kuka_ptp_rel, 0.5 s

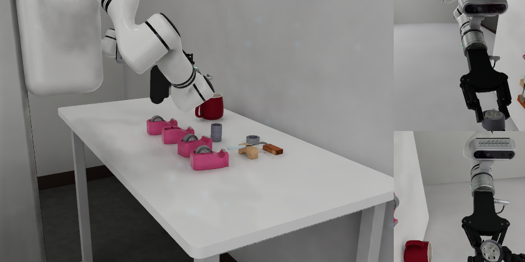R joints 25 96 36 64 9 51 -234, 358 23 244, 36 93 3, 3 -5 100, 34. L joints -11 -87 -57 -85 29 -36 203, 380 45 241, 48 -86 -17, -8 15 -99, 8. Camera -184 -1149 440, 42 86 -29, 90 -44 0

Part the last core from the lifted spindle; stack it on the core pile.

R: PTP_REL {A1 0.04, A2 0.01, A3 -0.07, A4 0.04, A5 -0.01, A6 -0.08, A7 -0.01}
R: GRIP(0.0)
L: PTP_REL {A1 -1.82, A2 0.27, A3 -0.94, A4 2.54, A5 -0.61, A6 -1.24, A7 -0.65}
L: GRIP(0.0)
